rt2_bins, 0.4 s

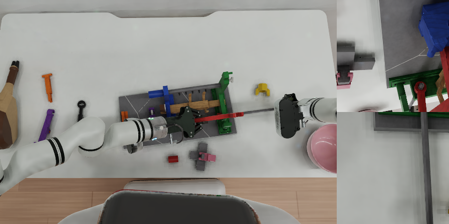R 331 -350 49, 26 3 -97, 96 11 26, 18. L 286 -85 115, 21 -85 -49, 97 12 21, 12. Camera 145 3 861, 22 1 -98, -2 -100 -2

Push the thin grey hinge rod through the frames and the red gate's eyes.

0 124 162 127 128 128 128 197 128 128 128 128 128 128 227
